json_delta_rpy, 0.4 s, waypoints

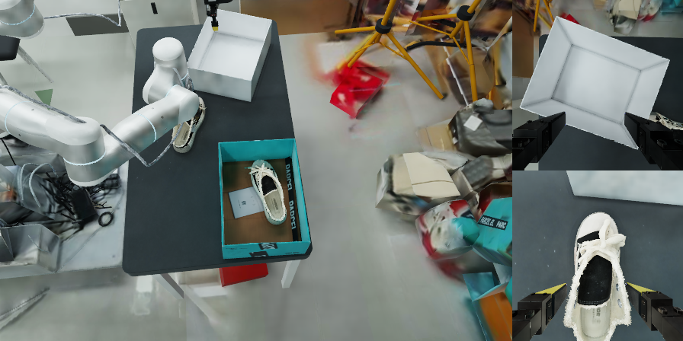R 716 22 84, 0 1 -100, 97 -26 0, 84. L 854 365 258, 2 -2 -100, 3 -100 2, 84. Camera 937 -920 1392, 3 46 -89, 100 -7 0

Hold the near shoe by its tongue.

{"right": {"position": {"x": -6.8, "y": -26.0, "z": 61.3}, "rotation": {"roll": 4.8, "pitch": -1.2, "yaw": 0.1}, "grip": 1.00}}
